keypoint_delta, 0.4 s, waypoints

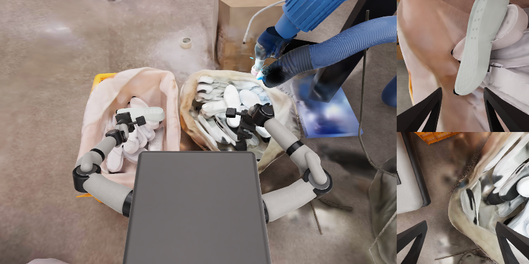R 211 932 609, -26 97 1, 24 5 97, 89. L -356 1050 761, 2 56 83, 22 80 -55, 54. Camera 1426, 1 84 54, 100 -1 0

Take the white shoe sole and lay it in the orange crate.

R501502500499499493500501502 L497426489499505497496498502
